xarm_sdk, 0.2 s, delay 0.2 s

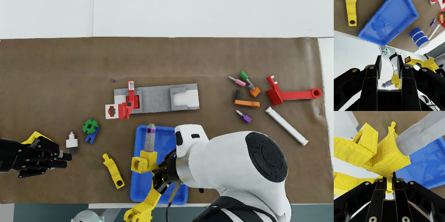R 350 32 317, -22 50 -84, 72 -50 -49, 11. L 382 292 337, -21 -66 -72, 67 -63 39, 30. Camera 459 2 858, 12 0 -99, -1 -100 0
right.set_servo_cartesian([349.8, 31.9, 317.3, -149.7, -14.3, 47.2])
right.set_gripper_position(110)
left.set_servo_cartesian([381.6, 292.0, 337.1, 151.4, 34.9, 29.2])
left.set_gripper_position(287)

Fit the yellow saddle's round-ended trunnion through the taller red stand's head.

right.set_servo_cartesian([377.8, 6.3, 349.5, -115.9, -16.3, 25.4])
right.set_gripper_position(0)
left.set_servo_cartesian([367.8, 167.4, 357.5, 144.8, 68.2, 36.7])
left.set_gripper_position(290)
